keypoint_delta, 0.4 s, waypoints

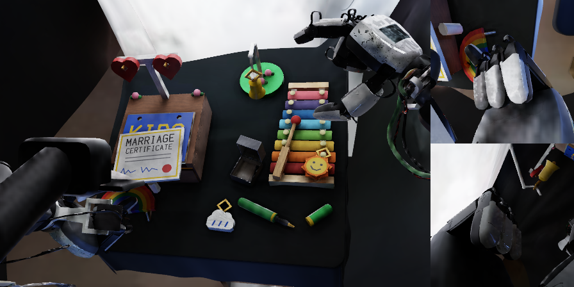R 40 516 466, -93 37 9, 12 51 -85, 100, tips 7 128 76, 5 2 82, 17 73 10, 36 72 1, 51 71 -11. L -308 647 374, 30 33 90, -8 94 -32, 34, tips 39 -99 73, 37 -39 77, 22 -73 14, 35 -72 0, 48 -70 -14. Camera 724, -18 80 57, 98 22 0

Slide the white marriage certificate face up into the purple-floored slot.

L496501503500494501503502496t500500500i500501500
